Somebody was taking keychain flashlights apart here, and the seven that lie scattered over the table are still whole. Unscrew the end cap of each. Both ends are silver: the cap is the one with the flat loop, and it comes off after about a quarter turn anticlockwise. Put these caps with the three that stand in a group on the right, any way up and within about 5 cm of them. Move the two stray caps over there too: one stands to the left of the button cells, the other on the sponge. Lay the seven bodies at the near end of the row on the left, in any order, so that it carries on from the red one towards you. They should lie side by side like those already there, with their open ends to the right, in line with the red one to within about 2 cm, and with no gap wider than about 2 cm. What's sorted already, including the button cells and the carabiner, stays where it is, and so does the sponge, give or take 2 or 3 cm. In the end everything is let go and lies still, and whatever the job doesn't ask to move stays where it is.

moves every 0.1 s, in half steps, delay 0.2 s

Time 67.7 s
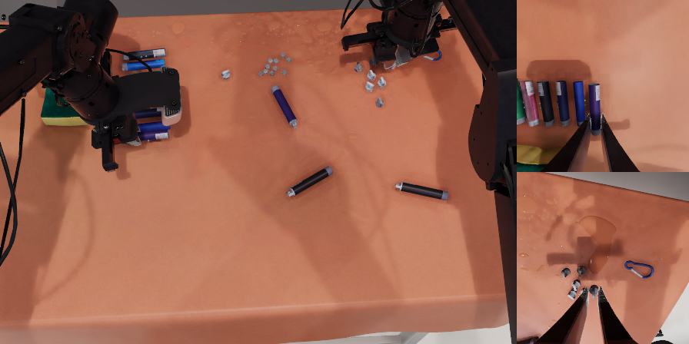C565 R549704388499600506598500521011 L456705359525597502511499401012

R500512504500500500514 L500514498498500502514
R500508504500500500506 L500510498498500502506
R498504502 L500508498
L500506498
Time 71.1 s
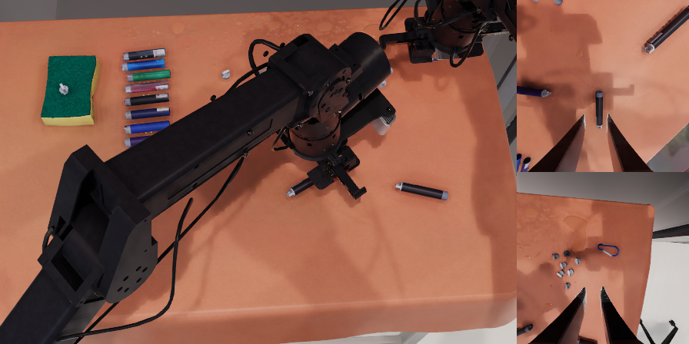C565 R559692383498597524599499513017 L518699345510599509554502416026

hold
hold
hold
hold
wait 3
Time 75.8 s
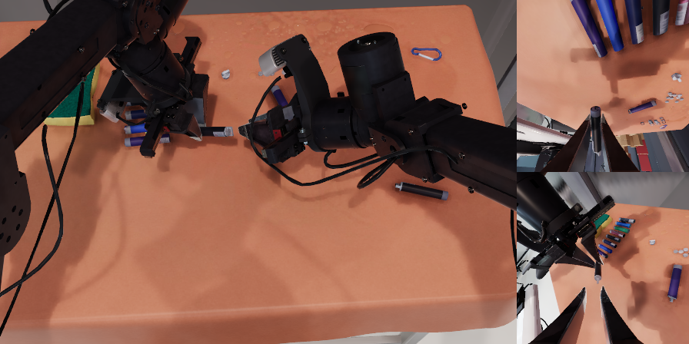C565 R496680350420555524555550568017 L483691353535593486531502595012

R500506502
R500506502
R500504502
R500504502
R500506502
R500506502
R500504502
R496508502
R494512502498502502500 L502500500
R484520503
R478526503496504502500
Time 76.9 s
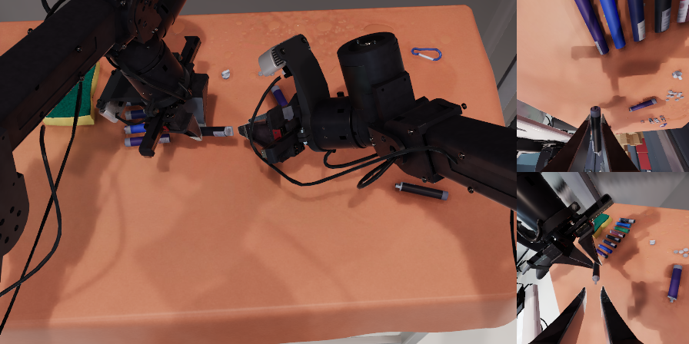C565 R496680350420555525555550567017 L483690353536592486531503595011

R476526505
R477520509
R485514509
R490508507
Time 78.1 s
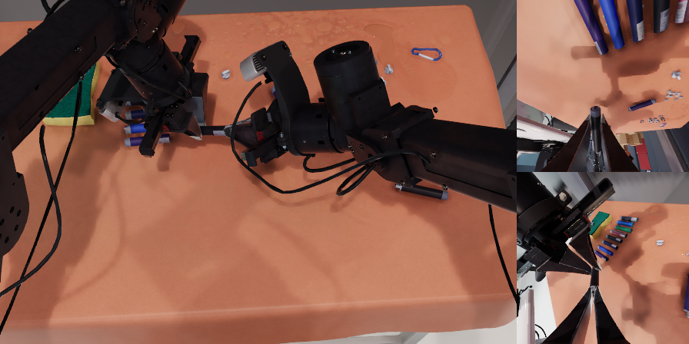C565 R491685351420554525554549568003 L483690353536592486531502595012

R502504502608428466498
R502504502614424464498
R502502502614424464498 L498502500
R500502500614424464498
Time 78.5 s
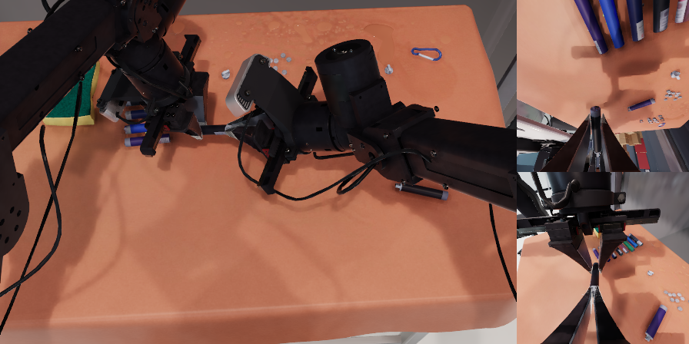C565 R491684352420554526529498596003 L483690353536592486530502595012

R500500498614422464498
R498500498614424464498
R498500498602430468498
R500500498592438469498 L496502502
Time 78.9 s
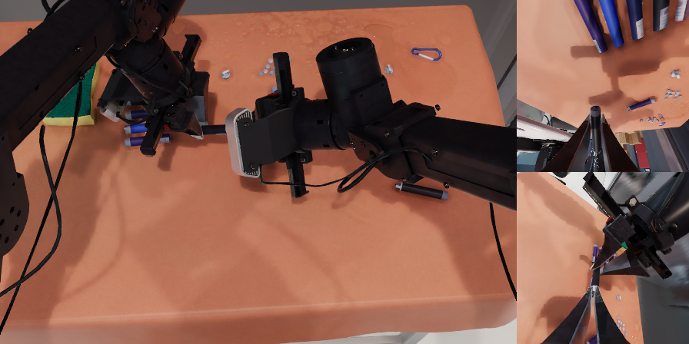C565 R491683352419553526480435573003 L483690353536592486530502595012

R504500494559458479498 L496502502
R508498494533476488498 L498502500
R521492491512490495498 L498504502
R529488488 L496504504
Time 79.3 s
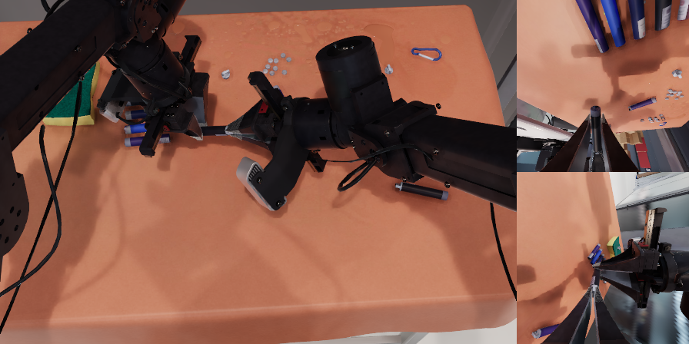C565 R491683352419553525452416524003 L483690353537592485531503595012

R532492496486506499498 L490506505502496506490
R530500504474512497498 L488506503500494506490
R535514516454528493498 L484510503499492510490
R541520526438542492498 L478510501499488514490
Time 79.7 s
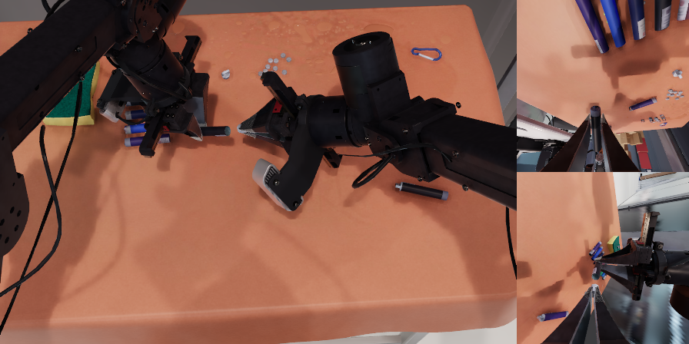C565 R496680351420555525450417524003 L483690353536592486531503595012

R552532539423562488498 L470512500499484522490
R560544541413574485498 L464514502499482526490
R564546542411584483498 L458516502500478530490
R564546542413590483498 L454518501500476532490
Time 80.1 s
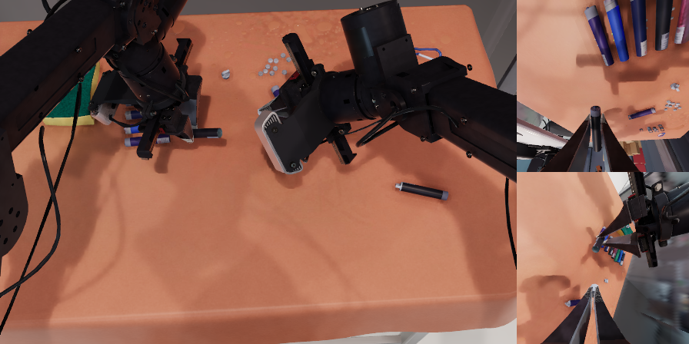C565 R503682359431568525460435565003 L479692353528595487525506597012

R564544540421596481498 L452520499502474532490
R566542540427600480498 L452520499502474534490
R566542540435606478498 L452518501504474534490
R566540538439608478498 L454518501506476532490
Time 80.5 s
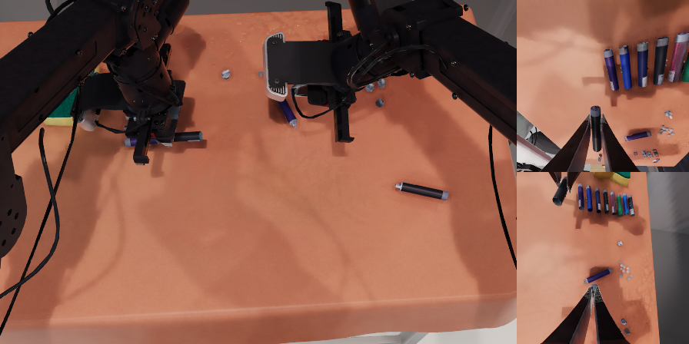C565 R514688369452585521503478597002 L472695353511599490511509599012

R564538536449606477498 L456518499506478528490
R562536532457602478498 L462514502507480526490
R553532525467590478498 L470508504507482520490
R547530521473580480498 L476508503507486518490
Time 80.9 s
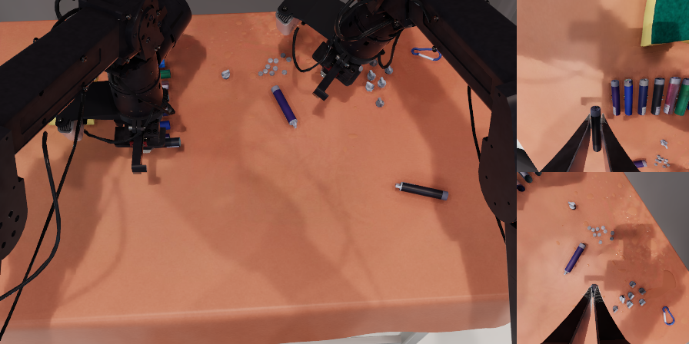C565 R525693379477596515561502579002 L464698352494600492497507600012

R537524514481562483498 L482508501505490512490
R534522508485552485498 L488506503503494510490
R524516503489534489498 L492502504504496506490
R518514499492522492498 L494500504504496504490
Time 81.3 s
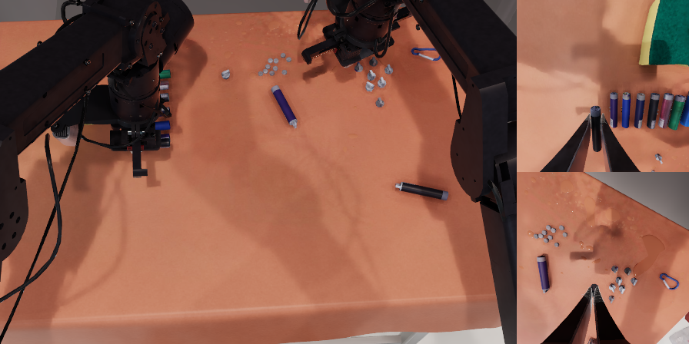C565 R532697384493599510590502544002 L461699352486599495490504599012

R512510495494512494498 L494502502
R508508494496506496498 L496502504
R506508496 L496502504
R506510496 L496500504
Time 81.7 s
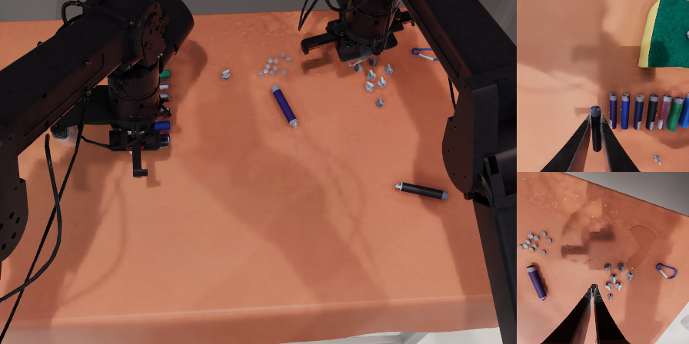C565 R534697385498600508595500532002 L460699353486599495489503599012

R506510494 L496500504
R506510494 L496502502
R506510494 L496502502
R506508496 L496502504
R506508496 L496500504
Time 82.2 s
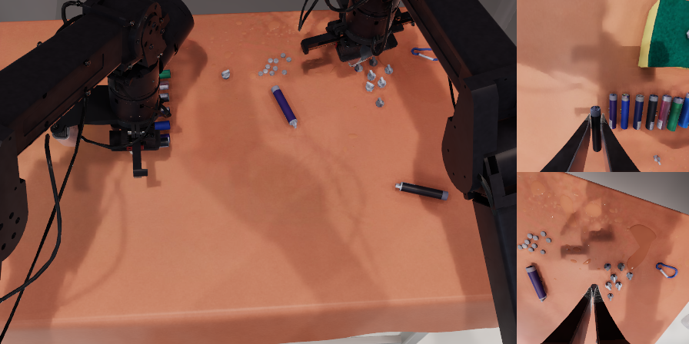C565 R534697385498600508595500531002 L460699353486599495489503599012

R506506496 L496500504
R506508496 L496500504
R506508496 L496500504
R504508496 L496500504
R506508496 L496500502
R506508496
R504508496
R504506496
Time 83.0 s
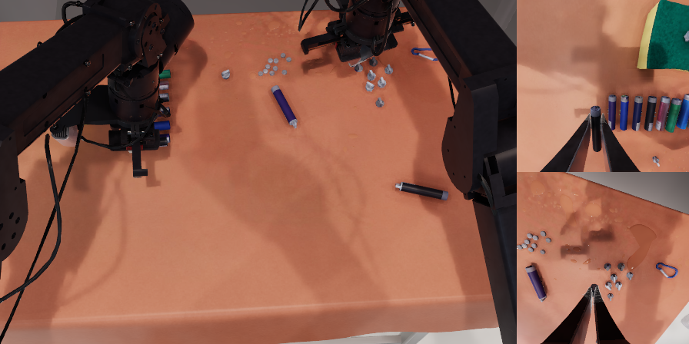C565 R534697385498600508595500531002 L460699353485599496489503599012

R506506496
R506514496 L500508500
R506520498 L500512500
R506534498 L500526500
R506546500 L500540500
R508550498 L500544500
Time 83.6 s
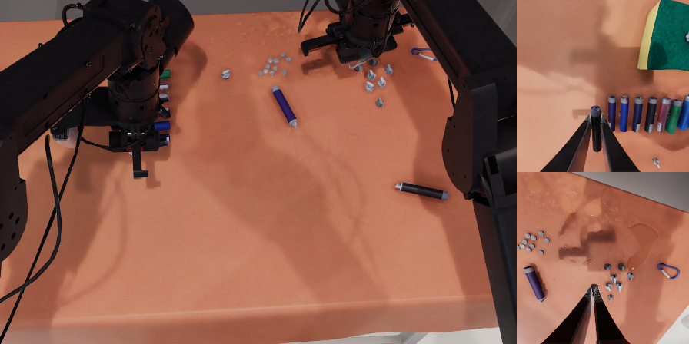C565 R534699385498600508595500531002 L460701353485599496488502599012

R508544500 L500542500
R508532500 L498530500
R506524498 L498522500
R506518496496500498514 L498514500498500502514
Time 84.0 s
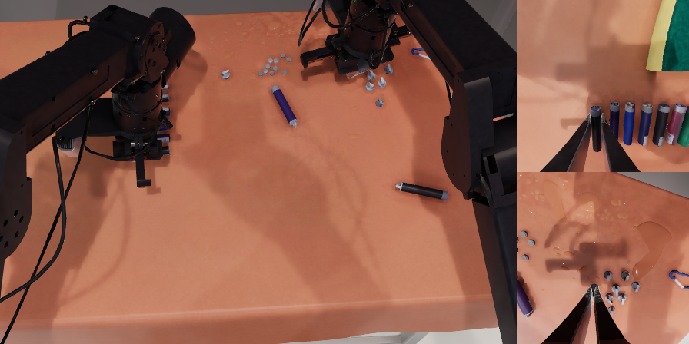C565 R534705385498600508595500531002 L460707353485599497488502599012

R506514496496500498507 L498512500498500502506
R506510496 L498510500
R506508496 L498506498
R506500494 L500496498
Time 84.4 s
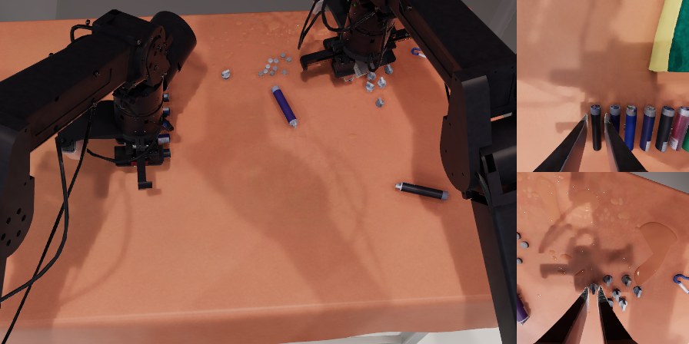C565 R534707385498600508595500531010 L460708353484599497488501599019

R506492492 L500486500
R506470492 L508468500498504500509
R506450492 L514454503498510498509
R543440478508508500500 L555452519503542490505
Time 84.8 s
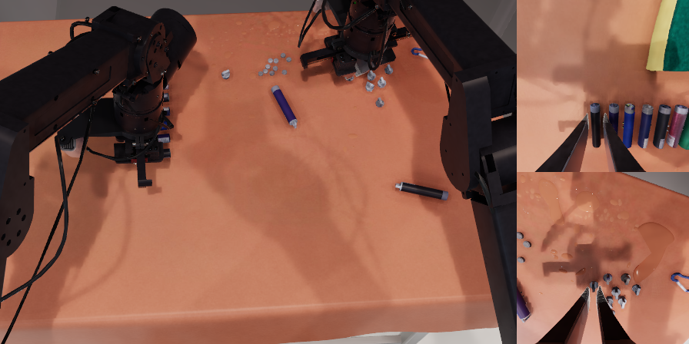C565 R534705385498600507595500531008 L460706353484599497488501599019

R580438465516516503500 L592458533507570482500
R600442474526520505500 L630476545513598479500
R597452484528522506500 L641492548517610481500
R561476487518514503500 L643502556527614486500
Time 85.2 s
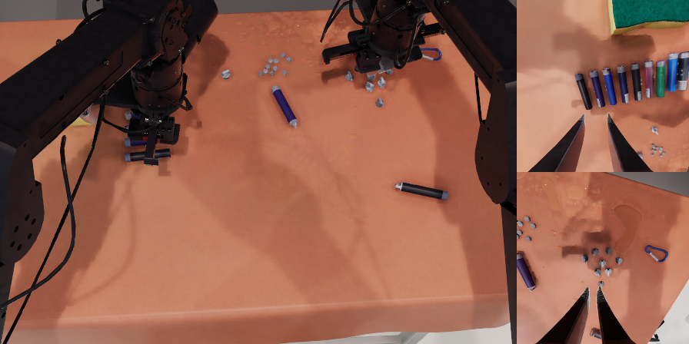C565 R543695380497599512597500525008 L472697359492599505517496599026

R528488496510506503500 L643506560533614488500
R506500498 L619516551530594494500
R504504498 L598522542526576495500
R504502498 L559518525518548499500
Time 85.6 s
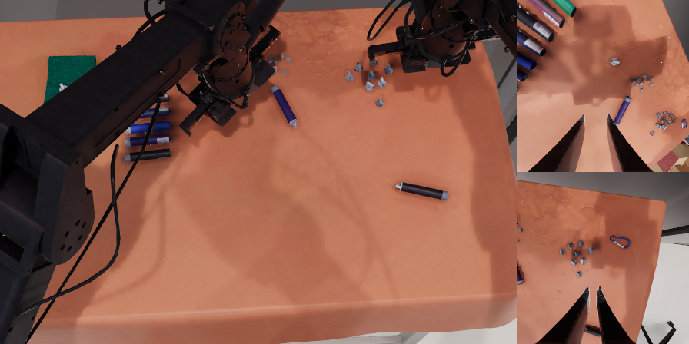C565 R554689378497597524599499517008 L497697368510597521573479565026

L533510516510528499500
L516504509506512498500
L510504507502506498500
L506506502
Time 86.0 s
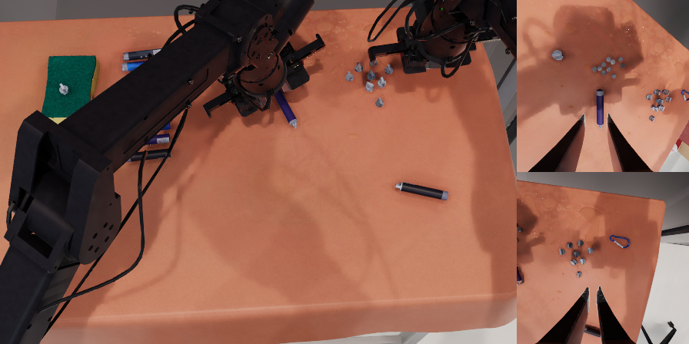C565 R554689378497597524599499517008 L506699372517595526587473540026

L506504500
L504506500
L504506500
L504506500
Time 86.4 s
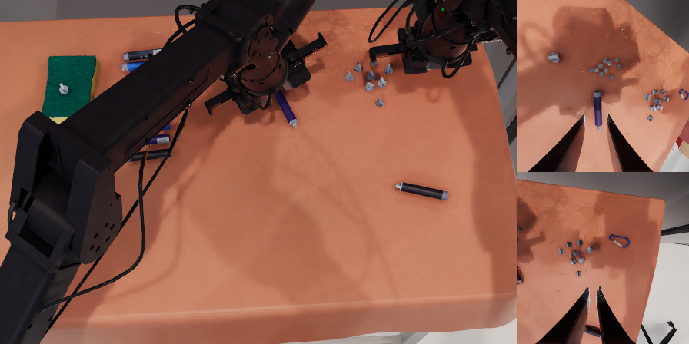C565 R554690377497597524599499517008 L506699373517595527588473539026

L504506500
L504506500
L504504500
hold
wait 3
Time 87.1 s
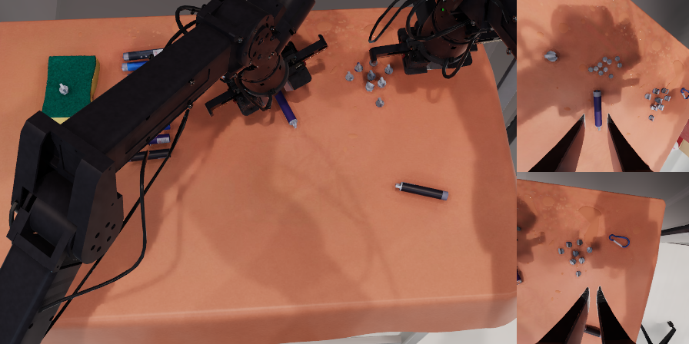C565 R555690377497597524599499517008 L507700372518595526588473539026

L502508504
L504514506
L506530508
L505540512
L507540514
L505536512500498498500
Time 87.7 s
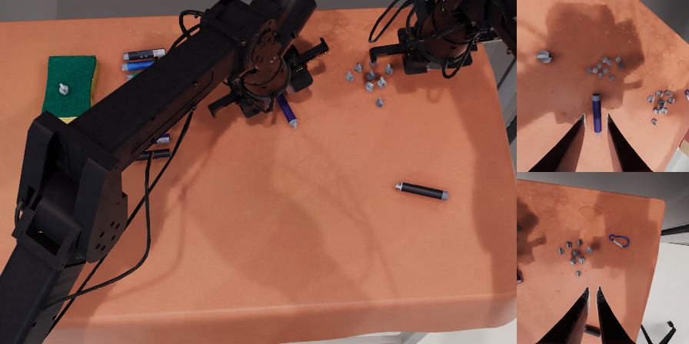C565 R555690377497597524599499517008 L508704373518595526588472538026

L503522510
L502520506
L500520502498498502474
L498520498498498502474
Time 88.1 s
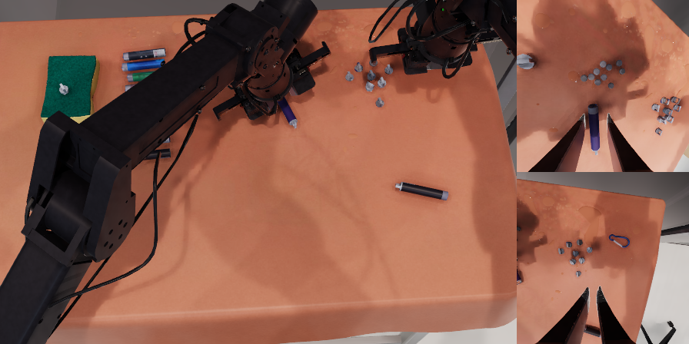C565 R555690377497597524599499517008 L509708376519594527588471538026

R496500498500498500511 L496516496498498502487
R492498496500496502511 L494514492496498502489
R457490478505478514507 L491504489496498504489
R424482460510460527500 L491496487496498504489
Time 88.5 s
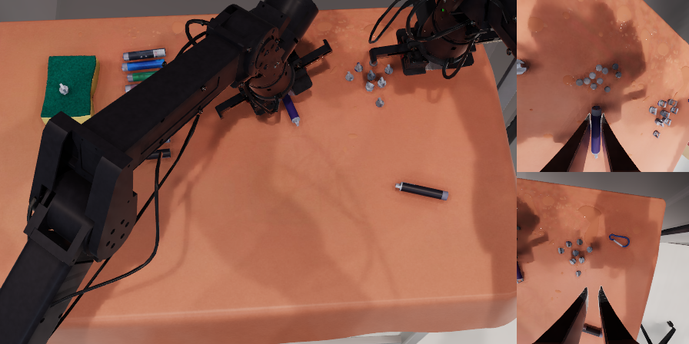C565 R555690377497597523598499517015 L510708377520594529587469538012

R385472443520440541500 L475474475488490499490
R363466436527430550500 L464450462480482495490
R356462432537426552500 L437436440459454480490
R354458432543428553500 L412434427444430471490
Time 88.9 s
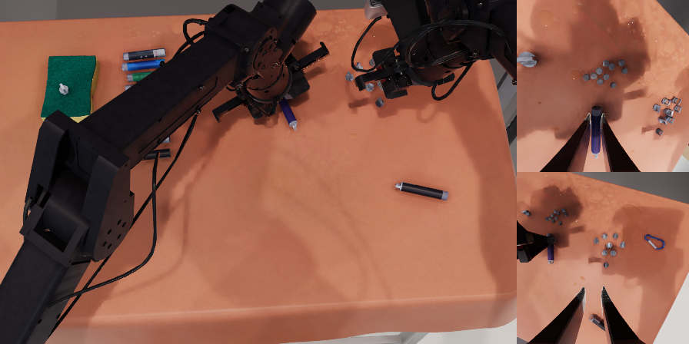C565 R541687368473593526590514542019 L508707374519595525586471542012

R361460440547436551500 L395446416431416474490
R367464444547444547500 L399454412427416478490
R386476461540458538500 L426464424439434484490
R401484476532470530500 L447470439452450491490
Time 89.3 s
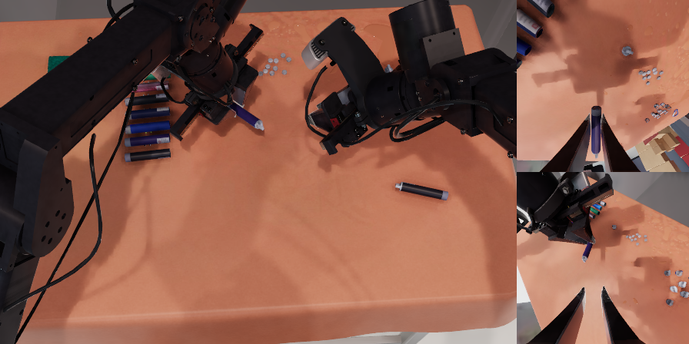C565 R515682354435572526557523578019 L491696362527596503557482580012

R430496496521484519500 L476482465472472496490
R454508503509492511500 L489490479486488499490
R474508505502498506500 L499492488494496500490
R484504505 L501494490
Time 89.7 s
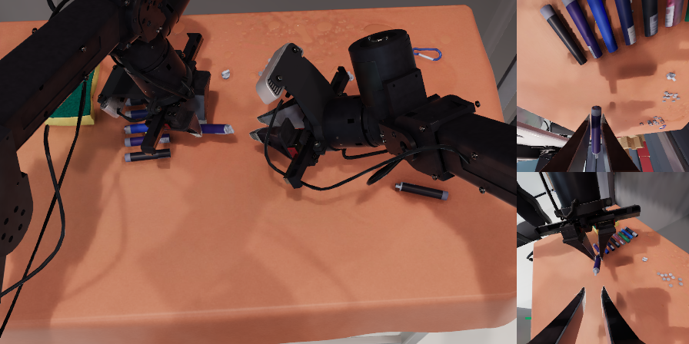C565 R499680349421556525539516591019 L483691354533594488532501595012

R490500503 L501494490
R494502504 L500494492
R496502504 L500494492
R496502504 L500494492
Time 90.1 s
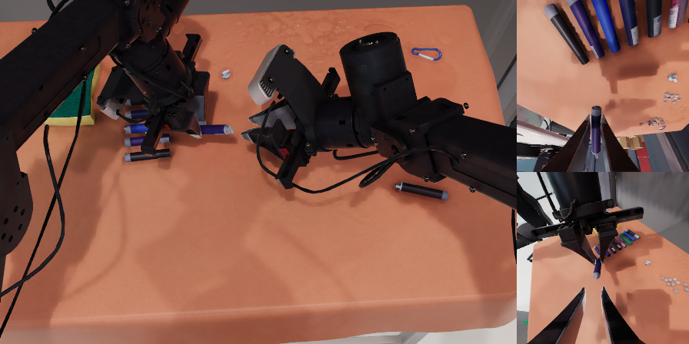C565 R497680350420555525539516591019 L483691354533594488531502595012

R494500502 L500494492
R494502502 L500494492
R496502504 L500494494
R496502504 L500494496
R496502502 L500496496
R496502502
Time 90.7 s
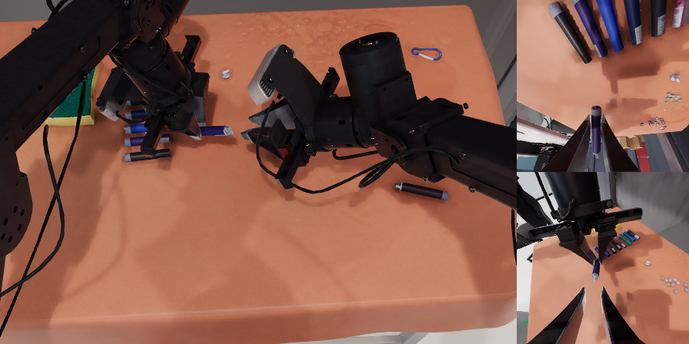C565 R497680350420555525539516591019 L483691353533593487530503595012

R496502504
R496502504
R496502504
R496502502
R496502502
